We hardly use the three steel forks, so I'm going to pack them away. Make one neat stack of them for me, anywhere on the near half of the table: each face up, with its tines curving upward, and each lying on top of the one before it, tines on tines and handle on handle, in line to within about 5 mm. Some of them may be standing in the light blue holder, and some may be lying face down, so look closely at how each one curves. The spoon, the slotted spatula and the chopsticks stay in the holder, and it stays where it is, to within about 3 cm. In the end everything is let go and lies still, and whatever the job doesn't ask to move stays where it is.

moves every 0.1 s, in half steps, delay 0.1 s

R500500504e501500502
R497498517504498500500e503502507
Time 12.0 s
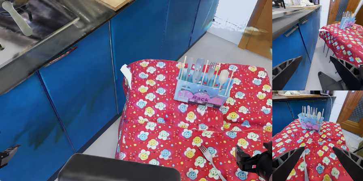C553 R586674327494559581600498509083e551664214 L405675334543558570585501447083e416652221

R493496534508498499500e506504513
R487494550513496499500e511506519
R478488564514494498500e515508528
R475486577517496499500e518510536
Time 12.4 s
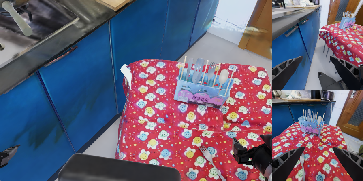C553 R584673335494553585599496510083e552665217 L405675334543558570585501447083e416652221

R469480588522496499500e520510541
R463480595522496501500e522510545
R459476599522496501500e526508550
R455474601522498501500e528506553
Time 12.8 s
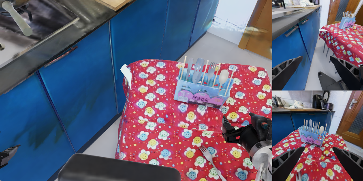C553 R579669353493540592599494511083e556667225 L405675334543558570585501447083e416652221

R451474601523500503500e527504556
R449476597521502504500e528502558
R451480592518504505500e528498558
R452486585516506506500e528496558
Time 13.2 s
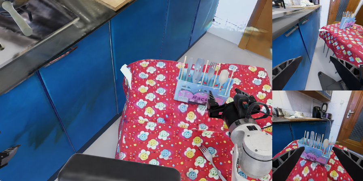C553 R570663373495524597600494507083e562668236 L405675334543558570585501447083e416652221

R457492576513508505500e530492557
R462502567511512504500e529490555
R472508560509514505500e528488553
R481518550504514505500e525486550
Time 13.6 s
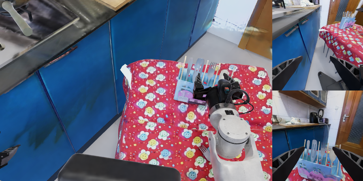C553 R563661387503514599600499498083e567666247 L405675334543558570585501447083e416652221

R492524541501516502500e526484548
R500526530500518500500e524484544
R508530523499518498500e521482539
R514530518497518499500e520484535
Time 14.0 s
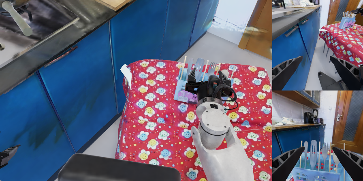C553 R563666395516513598599501484083e572663256 L405675334543558570585501447083e416652221

R518530512497518499500e516484532
R521524508497516497500e514486527
R519522504497512497500e513488518
R516514502499508498500e510490513
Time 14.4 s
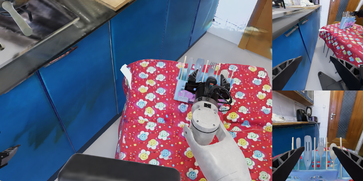C553 R567671397528515595596500472083e575661261 L405675334543558570585501447083e416652221

R509510500499506498500e506494508
R504504500e502498504
hold
hold
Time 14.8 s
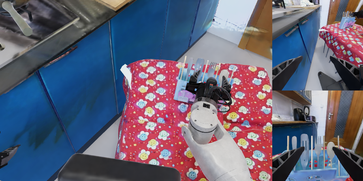C553 R569673397531515594595499468083e576660263 L405675334543558570585501447083e416652221

hold
hold
R500500500500500500460
R500500500500500500460
R500500500500500500461
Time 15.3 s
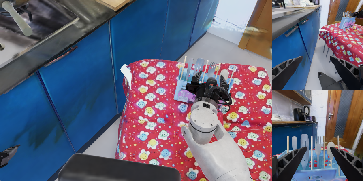C553 R569673397531515594595499468060e576660263 L405675334543558570585501447083e416652221

R500500500500500500480
R500500500500500500492
hold
hold
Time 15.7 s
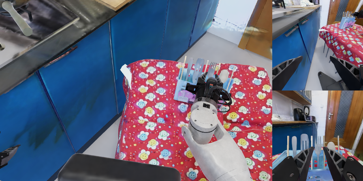C553 R569673397531515594595499468031e576660263 L405675334543558570585501447083e416652221

hold
R503502507
R506504513
R505504515
R502502510
R502502510
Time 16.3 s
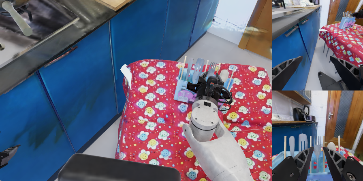C553 R570674399532515594595499468031e575659265 L405675334543558570585501447083e416652221

R500502511
R500500511
R500500511
R500502511502498499500
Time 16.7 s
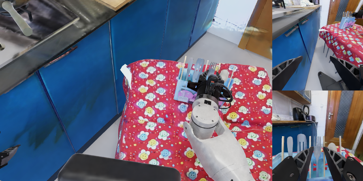C553 R571674401532515594595499468031e575659266 L405675334543558570585501447083e416652221

R499502507
R500502504
R499500507
R500500511
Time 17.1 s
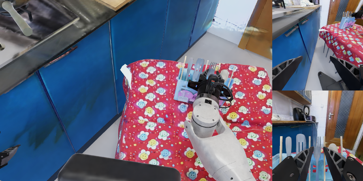C553 R572675402531514594595499469031e575659267 L405675334543558570585501447083e416652221

R500500511
R500500509
R500500509
R500500509
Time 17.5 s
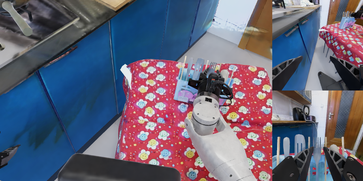C553 R572675404531514594595499469031e574658268 L405675334543558570585501447083e416652221

R500500509
R498500505
hold
hold
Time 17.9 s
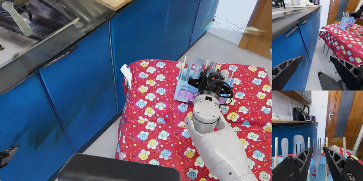C553 R572675405531514594595499469031e574658269 L405675334543558570585501447083e416652221

hold
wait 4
R500498500500500500487
R500500500500500500487
R500500500500500500493
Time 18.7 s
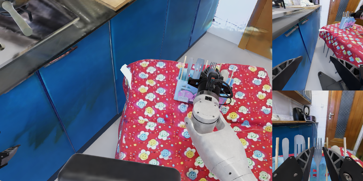C553 R572675405531514594595499469024e574658270 L405675334543558570585501447083e416652221

hold
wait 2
R501488502500500500506
R502476504
R502466505
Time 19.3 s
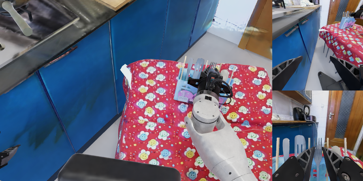C553 R572674405531514594595498469023e574658270 L405675334543558570585501447083e416652221

R507466506
R507466506
R507466506
R507466506
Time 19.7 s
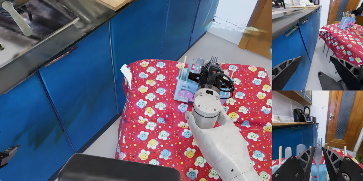C553 R572668406530514594595498469023e575657271 L405675334543558570585501447083e416652221

R506470504
R506470504
R507468506
R507466506
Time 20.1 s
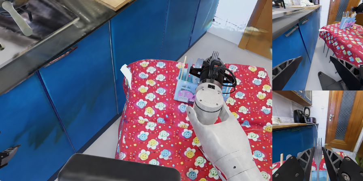C553 R572663407530514594595498469023e575656272 L405675334543558570585501447083e416652221

R507466506
R507468506
R509466505
R508466503
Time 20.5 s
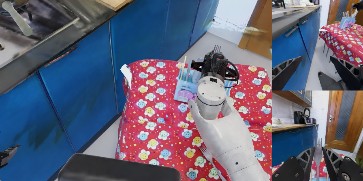C553 R572657409530514594595499469023e576655274 L405675334543558570585501447083e416652221

R506468504
R506470504
R507470506
R507466506
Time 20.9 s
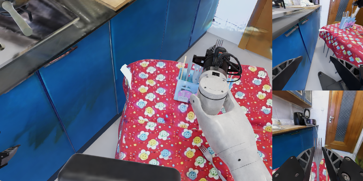C553 R573651410530514594595498469023e577653275 L405675334543558570585501447083e416652221

R507466506
R504466505
R504466505
R504466505
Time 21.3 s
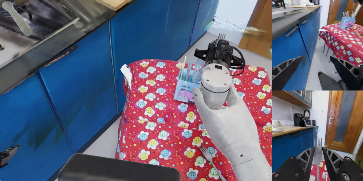C553 R573645411531514594595498469023e577652277 L405675334543558570585501447083e416652221

R504470505
R502470499
R500468496
R499466494
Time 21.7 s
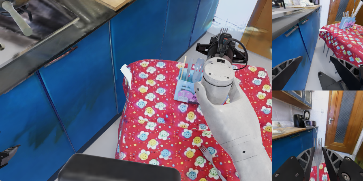C553 R573640411531514594595498469023e577651279 L405675334543558570585501447083e416652221

R501466493
R502472495
R502472495
R502472495
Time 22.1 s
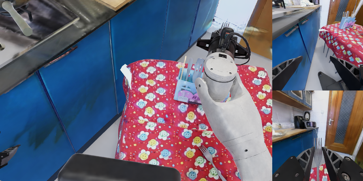C553 R573635410531514594595498469023e577650280 L405675334543558570585501447083e416652221

R501466493
R501466493
R502472495
R503484497
